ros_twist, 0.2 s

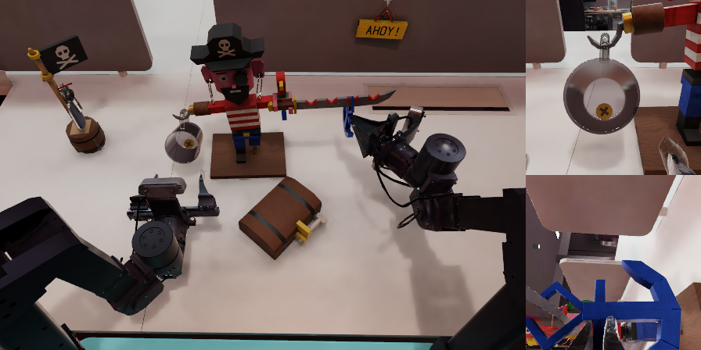R 451 -190 163, 80 60 -3, 3 -9 -100, 7. L 342 166 104, 100 4 -7, 4 -100 0, 86. Camera -21 -14 690, 54 2 -84, 2 -100 -1

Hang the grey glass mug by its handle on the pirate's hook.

right_twist: {linear: {x: 0.002, y: -0.004, z: -0.022}, angular: {x: 0.09, y: 0.01, z: 0.02}}
right_gripper: {position: 0.000}
left_twist: {linear: {x: 0.000, y: 0.000, z: 0.000}, angular: {x: 0.00, y: 0.00, z: 0.00}}
left_gripper: {position: 0.086}
